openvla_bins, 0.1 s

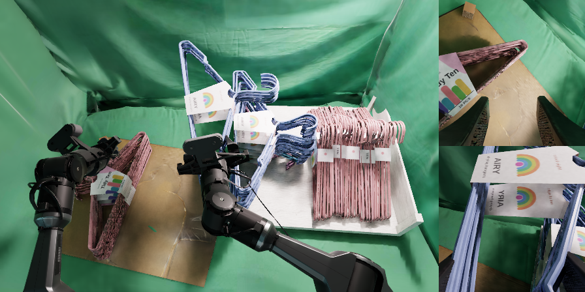R -22 -4 697, -10 -56 82, 98 -21 -2, 78. L -297 17 749, -2 -17 98, 75 -66 -10, 40. Camera 910, -8 -54 -84

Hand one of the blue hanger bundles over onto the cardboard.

119 133 128 132 130 123 95 133 122 125 130 129 123 102
